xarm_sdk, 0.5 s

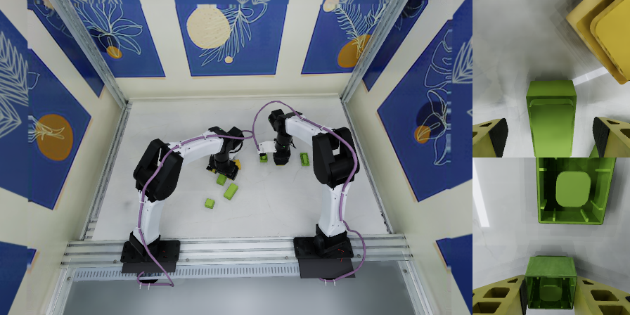R 364 -191 22, -3 -1 -100, 100 -2 -3, 31. L 294 54 26, -4 3 -100, -43 -90 -1, 63. Camera -113 -5 851, 51 0 -86, -2 -100 -1
right.set_servo_cartesian([364.1, -190.7, 22.0, -178.4, 0.6, 89.0])
right.set_gripper_position(281)
left.set_servo_cartesian([293.6, 53.6, 25.5, -179.4, 2.7, -25.5])
left.set_gripper_position(573)

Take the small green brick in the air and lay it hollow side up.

right.set_servo_cartesian([367.7, -189.9, 22.7, -179.7, 0.5, 89.5])
right.set_gripper_position(191)
left.set_servo_cartesian([291.6, 55.9, 8.7, -178.8, 3.0, -24.4])
left.set_gripper_position(579)
